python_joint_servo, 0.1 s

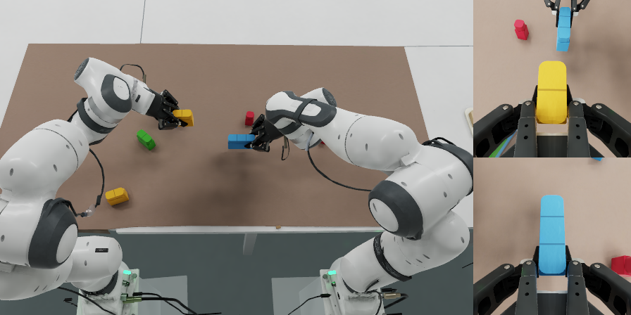R joints 22 -1 8 -140 65 144 -112, 424 -65 80, 1 63 -78, 100 -1 1, 31. L joints 0 -17 -19 -138 -56 123 104, 443 149 190, 3 -66 -75, -100 -5 1, 31. Camera -180 0 1181, 44 -2 -90, -1 -100 2
right.servo_j([0.382, -0.023, 0.133, -2.441, 1.138, 2.510, -1.962])
right.gripper.move(0.031)
left.servo_j([-0.007, -0.289, -0.324, -2.414, -0.974, 2.139, 1.814])
left.gripper.move(0.031)

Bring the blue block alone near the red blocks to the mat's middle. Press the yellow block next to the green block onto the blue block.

right.servo_j([0.413, 0.081, 0.164, -2.349, 1.165, 2.544, -1.952])
right.gripper.move(0.000)
left.servo_j([-0.040, -0.288, -0.380, -2.441, -1.000, 2.219, 1.774])
left.gripper.move(0.000)
